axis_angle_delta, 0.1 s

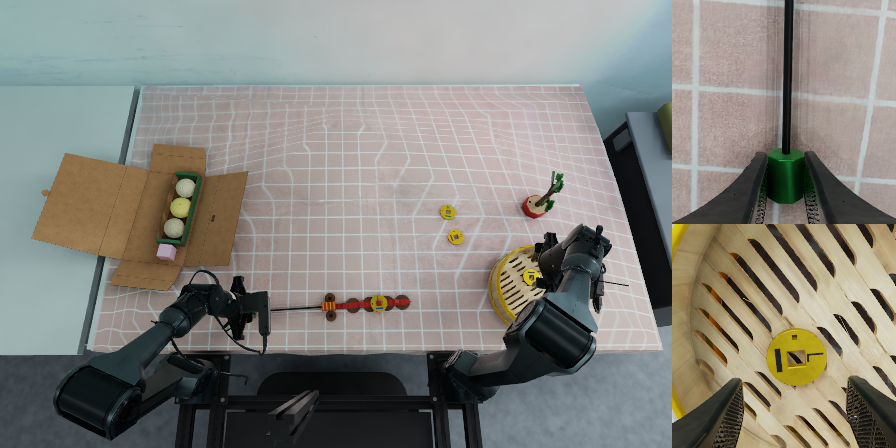R 230 -505 77, -1 -5 -100, -99 15 0, 55. L 146 192 22, 1 -21 -98, -100 -7 0, 19. Camera 6 -21 1016, 35 0 -94, 0 -100 0

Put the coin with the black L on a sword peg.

right position: 0.0 -0.1 -0.9; rotation: -0.07 -0.28 0.96 1.7; gripper: 5.6
left position: 0.0 0.0 0.0; gripper: 0.5
